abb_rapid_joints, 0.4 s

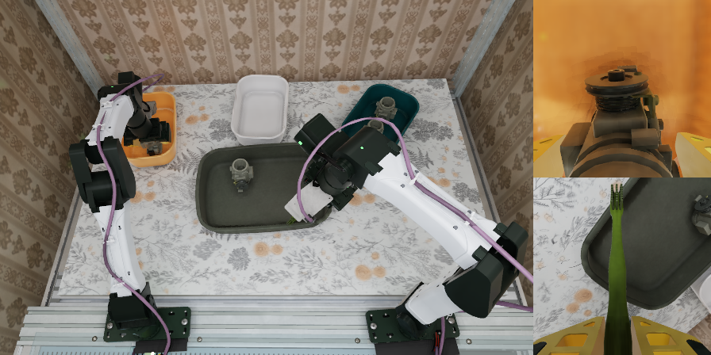R joints 40 86 88 -75 3 -93, 234 -98 226, 25 16 -96, 66 70 28, 16. L joints 4 138 122 -64 1 2, 506 367 44, 16 1 -99, 9 -100 1, 72. Camera -154 -19 956, 50 4 -86, 1 -100 -5
T_ROB_R: MoveAbsJ [39.7,85.5,87.9,-75.5,3.2,-92.9], vmax, fine, tool0;
T_ROB_R: g_MoveTo 15.8;
T_ROB_L: MoveAbsJ [4.4,138.3,122.2,-63.9,0.9,1.9], vmax, fine, tool0;
T_ROB_L: g_MoveTo 71.8;

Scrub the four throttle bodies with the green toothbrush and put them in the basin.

T_ROB_R: g_MoveTo 0.0;
T_ROB_L: MoveAbsJ [4.6,138.3,122.4,-64.1,1.1,1.9], vmax, fine, tool0;
T_ROB_L: g_MoveTo 31.9;
